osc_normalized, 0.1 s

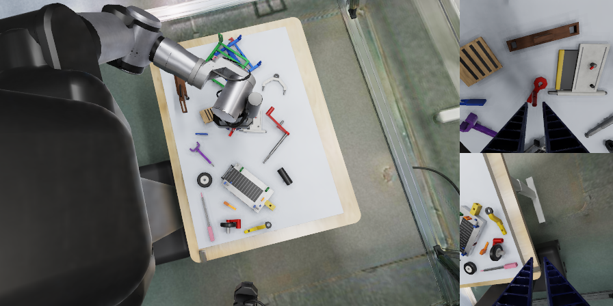R 200 -292 153, 24 15 -96, -28 -93 -22, 17. L 281 189 39, 0 0 -100, 97 -24 0, 23. Camera 211 -50 995, 4 16 -99, 97 -24 0

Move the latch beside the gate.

[0.000, 0.000, 0.000, 0.000, 0.000, 0.000, 0.69, -0.001, 0.002, -0.015, 0.000, 0.000, 0.000, 0.55]
